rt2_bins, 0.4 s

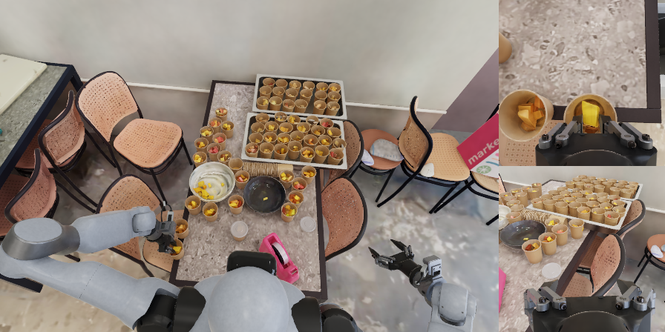R 300 -455 262, 75 29 -60, 37 -93 1, 90. L 293 314 58, 0 -21 -98, -100 -3 1, 24. Camera -101 6 1298, 56 2 -83, 7 -100 2

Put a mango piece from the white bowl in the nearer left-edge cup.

0 128 128 128 128 128 128 0 128 128 128 128 128 128 207
